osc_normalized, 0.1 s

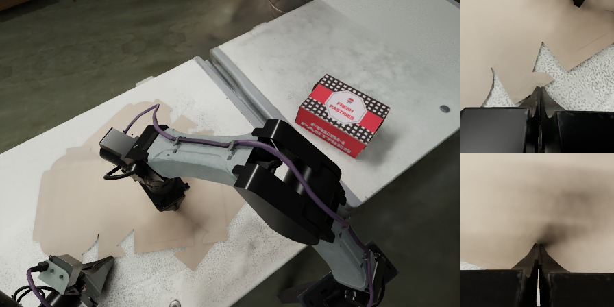R 348 -3 18, 13 5 -99, 9 -100 -3, 0. L 313 172 18, 48 -83 -28, -85 -52 7, 0. Camera 99 -1 685, 39 -25 -89, -54 -84 0

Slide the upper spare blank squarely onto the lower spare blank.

[0.002, 0.000, 0.000, 0.000, 0.000, 0.000, 1.00, 0.039, -0.006, -0.001, 0.003, -0.003, 0.002, 1.00]
